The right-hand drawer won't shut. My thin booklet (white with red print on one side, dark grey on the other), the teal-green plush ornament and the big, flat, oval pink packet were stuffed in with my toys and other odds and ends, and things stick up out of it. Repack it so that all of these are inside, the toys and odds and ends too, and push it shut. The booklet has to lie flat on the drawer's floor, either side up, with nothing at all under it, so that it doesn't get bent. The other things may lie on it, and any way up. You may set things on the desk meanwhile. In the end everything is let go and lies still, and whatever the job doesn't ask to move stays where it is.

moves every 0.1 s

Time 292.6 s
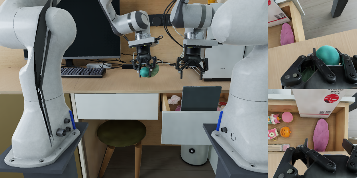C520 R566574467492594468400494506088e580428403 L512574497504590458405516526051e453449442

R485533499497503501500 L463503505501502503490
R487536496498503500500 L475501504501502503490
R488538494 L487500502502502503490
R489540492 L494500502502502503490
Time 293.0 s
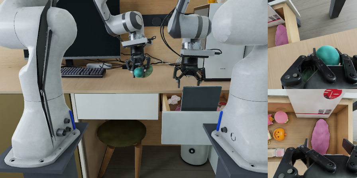C520 R564583465492594466400494506088e579431411 L505575498504590457405516525051e450448442

R490534492 L496501502502502503490
R492531491 L497501502502502503490
R493526491 L497502503502502503490
R493523491 L497502503502502503490
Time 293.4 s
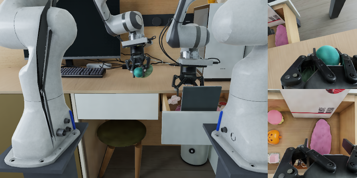C520 R562594463492594465400494507088e578435420 L505574498504590457405516525051e450448441

R494520492 L497502503502502503490
R494516493 L497502503502502503490
R495513494 L497502503502502503490
R495511495 L498501503502502502490
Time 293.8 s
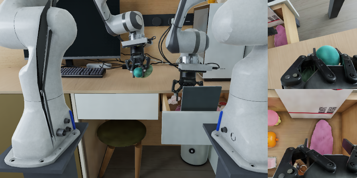C520 R562599461492593465400494507088e577438423 L505575498502590457405515527051e450448441

R495510495 L499501503
R495509495 L499501502
R495509494 L498500502
R496507495 L498500502
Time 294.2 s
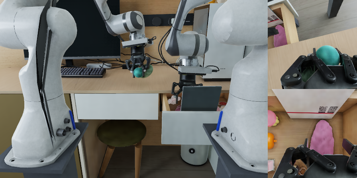C520 R561602460492593465400494507088e577439425 L505575498502591458405514528051e450448441

R496504496 L498500502
R497502497 L498500502
R497500498 L498500502
R497500498 L498500502
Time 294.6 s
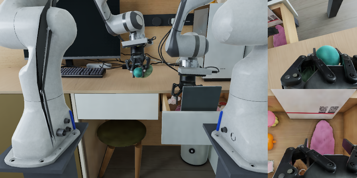C520 R561603460492593465400494507088e577440426 L504575498501591458405514528051e450448441

R496500498 L499500501
R496500498
R497499498
R497499498
R497500498
R497500498
R497500498
R497499498
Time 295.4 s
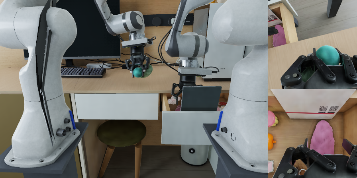C520 R561603460492593465400494507088e577440426 L504575499501591459405514528051e451448441

R497499498
R497499498
R497499498
R498499498
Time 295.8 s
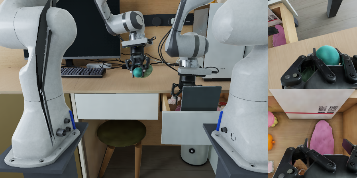C520 R561603460491594466401494508088e577440426 L504575499501591459405514528051e451448441

R498499498
R499499498
hold
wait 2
R498511496
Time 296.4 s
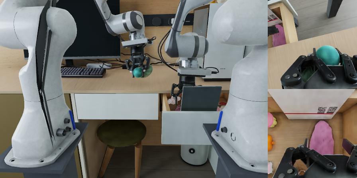C520 R560603459491594466401494508088e577440427 L504575499501591459405514528051e451448441

R497524493
R496532490
R496537489
R496535490
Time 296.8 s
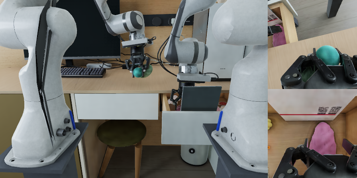C520 R559611456492594467401494509088e576444431 L504575499501591459405514528051e451448441

R497530493
R497523496
R497517499
R497511502
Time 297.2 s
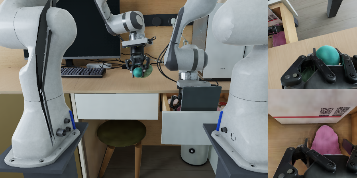C520 R559617453492594466401495509088e575448435 L504575499501591459405514528051e451448441

R498507504
R498504505500499501460
R498503505500499501460
R499503503500499501460
